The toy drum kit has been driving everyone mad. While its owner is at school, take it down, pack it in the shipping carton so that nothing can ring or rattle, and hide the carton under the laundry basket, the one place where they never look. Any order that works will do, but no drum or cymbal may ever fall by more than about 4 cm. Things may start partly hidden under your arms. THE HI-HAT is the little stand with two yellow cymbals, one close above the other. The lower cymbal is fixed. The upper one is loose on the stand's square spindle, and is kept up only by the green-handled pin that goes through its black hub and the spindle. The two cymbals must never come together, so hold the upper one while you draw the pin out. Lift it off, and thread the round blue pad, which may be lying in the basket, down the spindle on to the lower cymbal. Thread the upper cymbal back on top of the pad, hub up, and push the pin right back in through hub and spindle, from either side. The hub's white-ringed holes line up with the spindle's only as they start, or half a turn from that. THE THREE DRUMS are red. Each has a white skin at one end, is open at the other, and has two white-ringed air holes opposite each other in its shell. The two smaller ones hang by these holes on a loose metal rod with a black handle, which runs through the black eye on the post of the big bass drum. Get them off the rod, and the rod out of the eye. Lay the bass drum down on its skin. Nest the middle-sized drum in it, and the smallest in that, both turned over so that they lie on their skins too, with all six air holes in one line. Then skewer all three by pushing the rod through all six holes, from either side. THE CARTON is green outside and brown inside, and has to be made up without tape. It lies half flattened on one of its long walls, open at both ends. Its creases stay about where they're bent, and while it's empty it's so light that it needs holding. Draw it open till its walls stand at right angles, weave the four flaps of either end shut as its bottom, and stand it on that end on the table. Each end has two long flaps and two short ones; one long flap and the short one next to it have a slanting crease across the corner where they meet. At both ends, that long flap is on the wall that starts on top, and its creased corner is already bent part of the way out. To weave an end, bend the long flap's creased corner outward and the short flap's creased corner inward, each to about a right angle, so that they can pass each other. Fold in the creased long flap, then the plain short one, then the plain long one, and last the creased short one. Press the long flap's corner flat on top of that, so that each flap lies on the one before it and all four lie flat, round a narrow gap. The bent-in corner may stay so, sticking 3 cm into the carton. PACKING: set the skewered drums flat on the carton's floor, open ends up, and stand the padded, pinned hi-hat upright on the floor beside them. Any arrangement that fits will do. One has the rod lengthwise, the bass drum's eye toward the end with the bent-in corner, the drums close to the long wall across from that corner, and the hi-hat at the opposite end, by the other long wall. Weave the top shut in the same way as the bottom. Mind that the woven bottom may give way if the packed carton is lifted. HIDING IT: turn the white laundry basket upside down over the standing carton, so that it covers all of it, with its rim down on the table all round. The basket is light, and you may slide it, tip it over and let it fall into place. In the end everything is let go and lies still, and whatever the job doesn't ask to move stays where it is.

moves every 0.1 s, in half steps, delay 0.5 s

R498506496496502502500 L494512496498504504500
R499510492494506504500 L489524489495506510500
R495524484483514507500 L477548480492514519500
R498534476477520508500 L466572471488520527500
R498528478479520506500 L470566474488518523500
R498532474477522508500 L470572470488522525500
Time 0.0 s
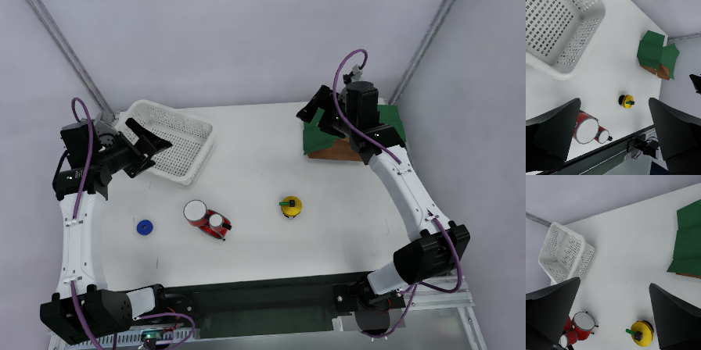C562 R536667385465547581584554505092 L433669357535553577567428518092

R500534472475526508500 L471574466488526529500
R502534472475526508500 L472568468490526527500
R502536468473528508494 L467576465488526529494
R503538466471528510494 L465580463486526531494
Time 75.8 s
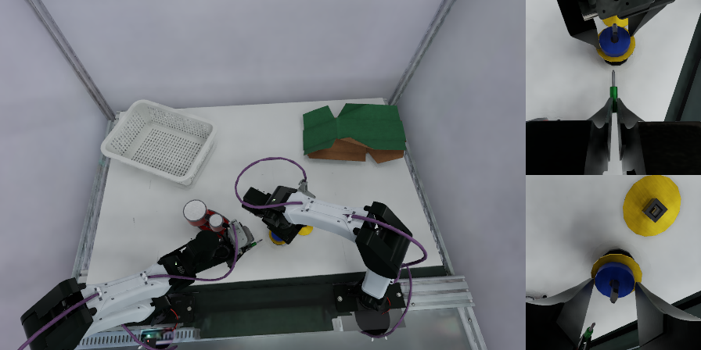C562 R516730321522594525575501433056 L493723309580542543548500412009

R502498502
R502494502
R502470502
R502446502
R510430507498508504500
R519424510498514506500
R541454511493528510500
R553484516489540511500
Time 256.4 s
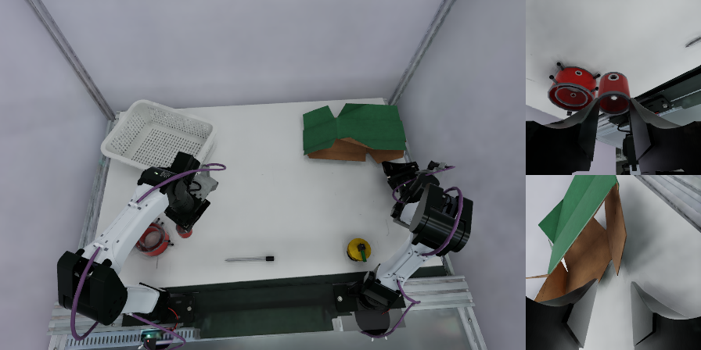C562 R613728380510526596561574473045 L442713320506600508580500440041

L463506489507536488490
L463510489507532488490
L462508493509528491490
L474506498511526489490
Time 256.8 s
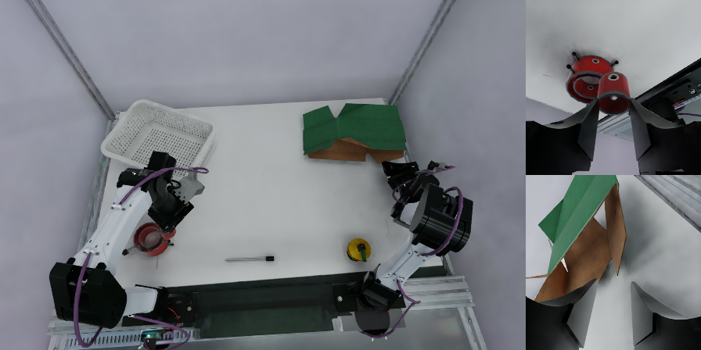C562 R613728380510526596561574473045 L431712320507600506572499431041

L488502501511522489490
L492500503511518489490
L496500504511516491490
L494502502511514491490
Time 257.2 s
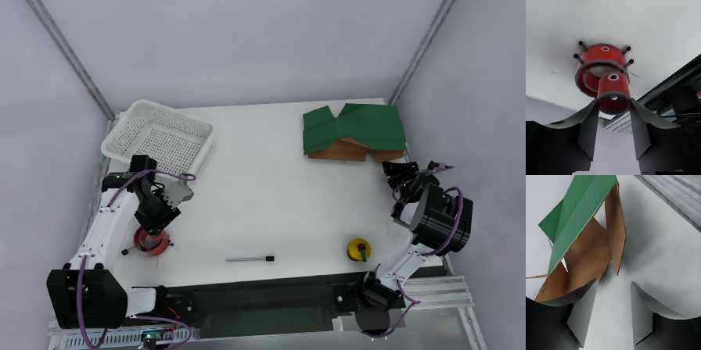C562 R613728380510526596561574473045 L422714318509600504564497423041

L492504501511512491490
L492504501511512489490
L494502502511512489490
L502498502511510491490
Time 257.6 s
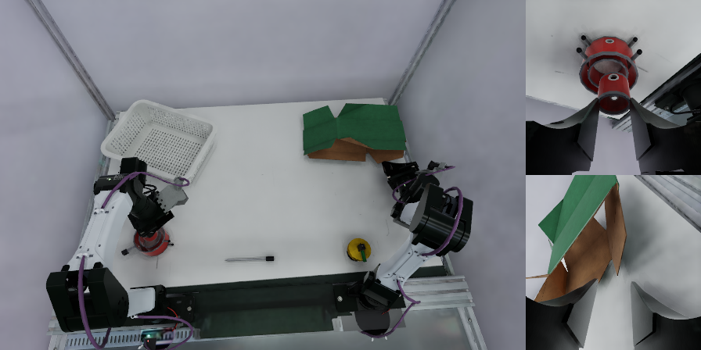C562 R613728380510526596561574473045 L418715318510599504557497418041

L508498503511508491490
L510496503509506491490
L512496501509506491490
L512496501509504491490
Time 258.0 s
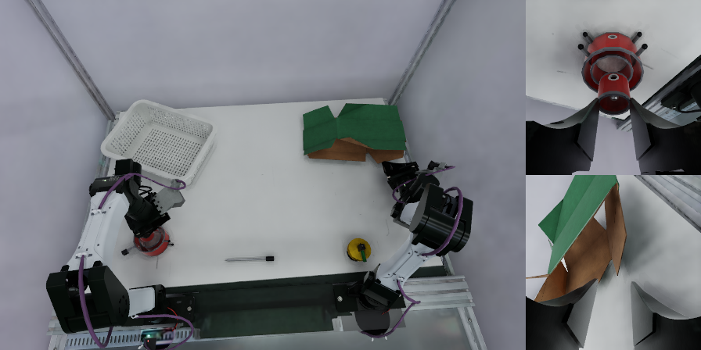C562 R613728380510526596561574473045 L415716318511599504555498416041

L510496501509504491490
L510496501509504491490
L510496501509504491490
L510496501509504491490
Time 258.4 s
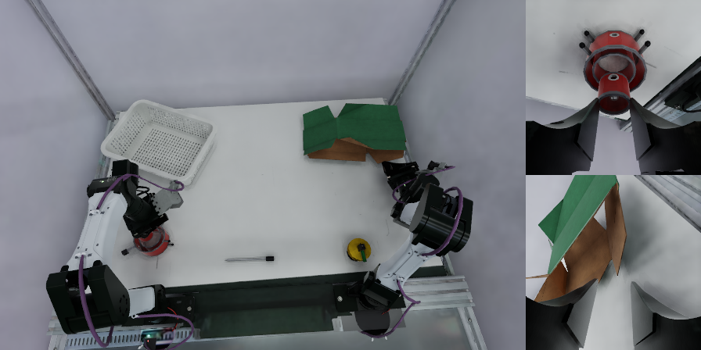C562 R613728380510526596561574473045 L414717318511599505553498415041

L510496501509502491490
L510494501509502493490
L508496501506502494490
L508498501506502494490
L508498501504502494490
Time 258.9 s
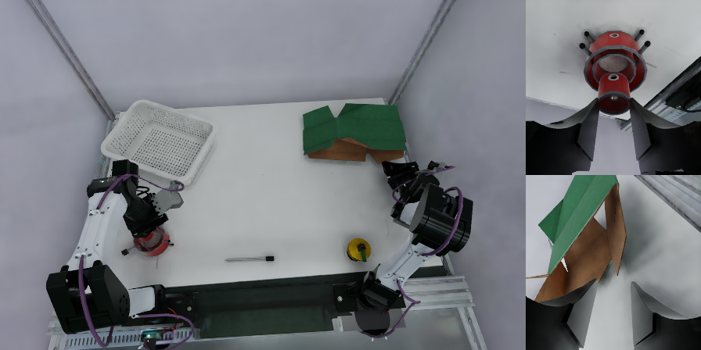C562 R613728380510526596561574473045 L415717318512599505552498415041

L508498501504502494490
L508496501504502494490
L508496501504502494490
L508496501504502494490
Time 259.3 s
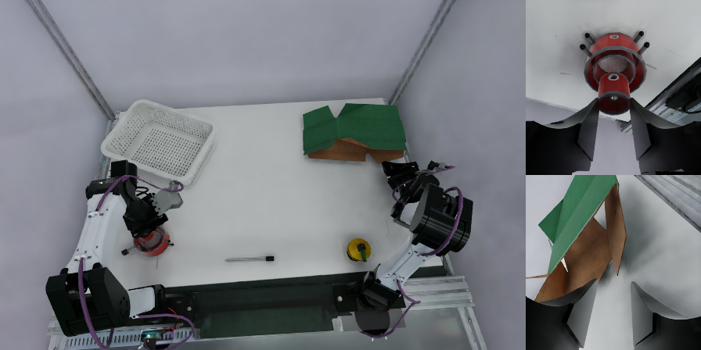C562 R613728380510526596561574473045 L415716318513599506552499414041

L508496501504502494490
L508496501504502494490
L506496500504502494490
L504498500
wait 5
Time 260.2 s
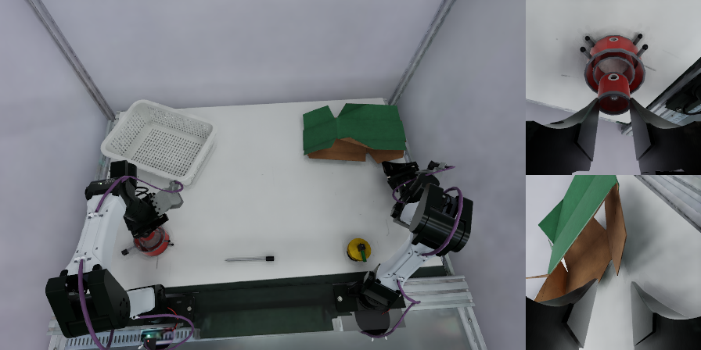C562 R613728380510526596561574473045 L416716318515599508551499414041

hold
hold
hold
L500504500
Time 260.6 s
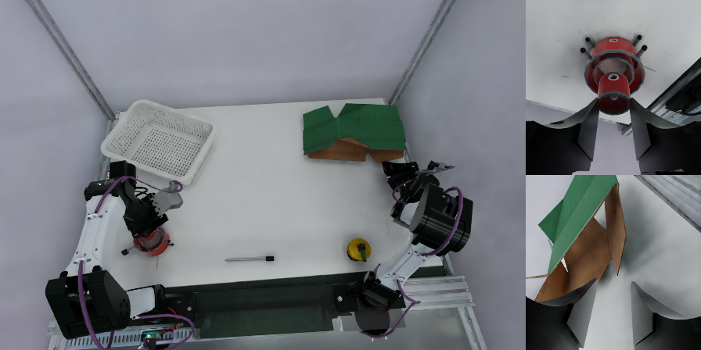C562 R613728380510526596561574473045 L416716318516598508551499414041

L500508498500498502490
L500520498
L498526500500498504490
L498534502
L498538504
L498540506
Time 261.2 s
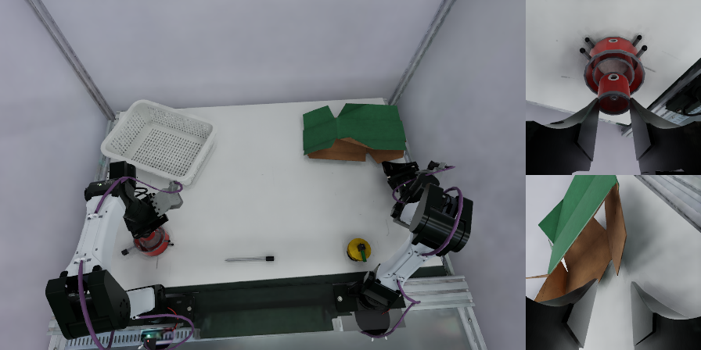C562 R613728380510526596561574473045 L416716318516598508551499414041

L497538508
L495530510
L495526510
L495526508
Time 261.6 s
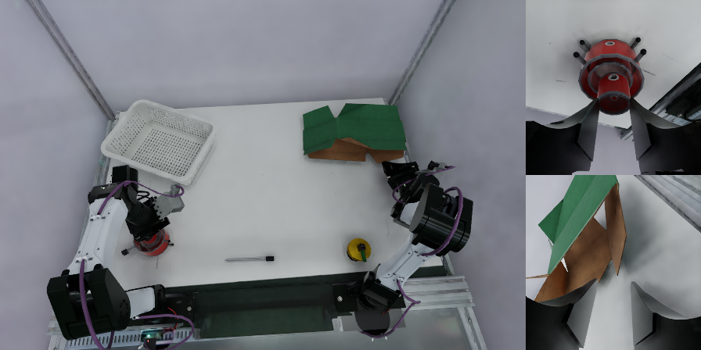C562 R613728380510526596561574473045 L416721317516598507551498414041

L498526506
L498526504
L498524502
L496524502496496504490
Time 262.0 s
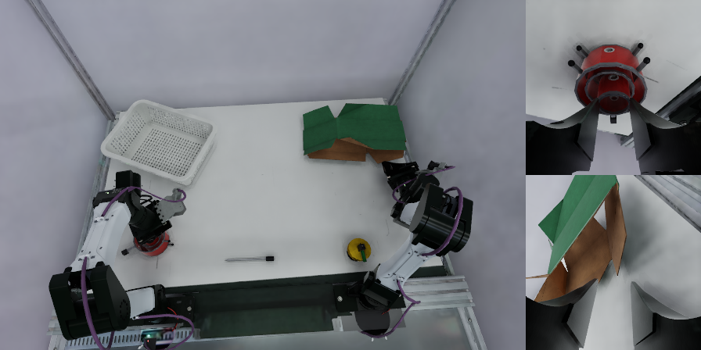C562 R613728380510526596561574473045 L416726317516598508551499414041

L496518500496496504490
L496514502496496504490
L498510500496498504490
L498508500496498504490
